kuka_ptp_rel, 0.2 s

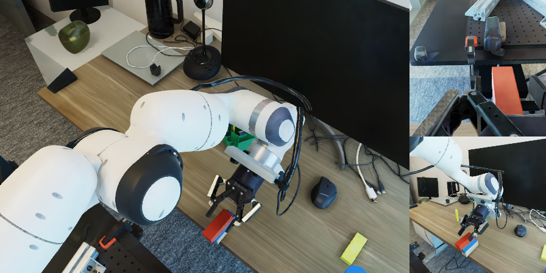R joints 7 71 -19 -55 6 60 -12, 488 -60 104, -89 -5 -45, -5 100 -2, 60. Camera 204 -279 887, 46 43 -78, 69 -73 0

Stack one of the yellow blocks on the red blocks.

PTP_REL {A1 -1.28, A2 -1.67, A3 -1.47, A4 0.60, A5 0.15, A6 2.11, A7 -1.67}
GRIP(59.5)
